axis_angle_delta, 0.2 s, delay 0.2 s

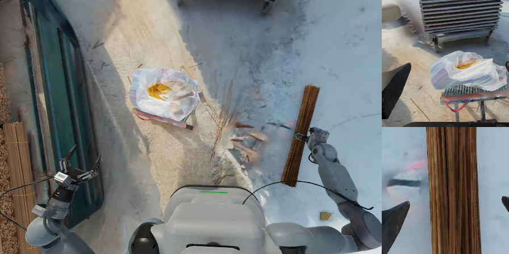R 371 -553 89, 33 -9 -94, -26 -97 0, 101. L 296 465 684, 91 -34 -25, -36 -93 -3, 101. Camera 324 -3 1412, 7 11 -99, 0 -99 -11

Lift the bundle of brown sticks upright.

right position: -0.2 -0.2 -6.2; rotation: -0.61 0.73 -0.31 0.3
